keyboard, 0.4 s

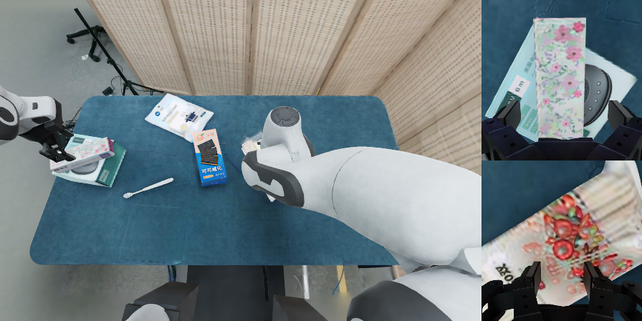R 103 728 284, 0 100 1, -14 1 -99, 42. L -561 593 294, 1 100 1, 36 1 -93, 85. Camera 766, 0 92 38, 100 0 0

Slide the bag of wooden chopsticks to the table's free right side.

R> d58 r1 s13 L> d92 f36 s38 x1
